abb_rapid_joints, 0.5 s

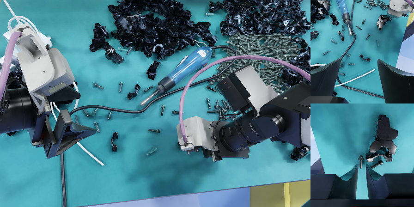R joints 26 79 38 -40 -20 -62, 183 -189 17, -1 37 -93, 100 -1 -1, 15. L joints -26 63 43 -15 39 22, 237 90 176, 31 -84 -44, -94 -35 1, 74. Camera 54 11 562, 44 -12 -89, -11 -99 7
T_ROB_R: MoveAbsJ [25.8,78.6,38.4,-40.5,-19.6,-61.8], vmax, fine, tool0;
T_ROB_R: g_MoveTo 15.3;
T_ROB_L: MoveAbsJ [-25.6,62.8,43.3,-15.1,38.6,22.3], vmax, fine, tool0;
T_ROB_L: g_MoveTo 74.2;

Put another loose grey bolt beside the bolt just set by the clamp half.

T_ROB_R: MoveAbsJ [25.8,78.7,38.5,-40.6,-18.9,-60.9], vmax, fine, tool0;
T_ROB_R: g_MoveTo 0.0;
T_ROB_L: g_MoveTo 75.2;
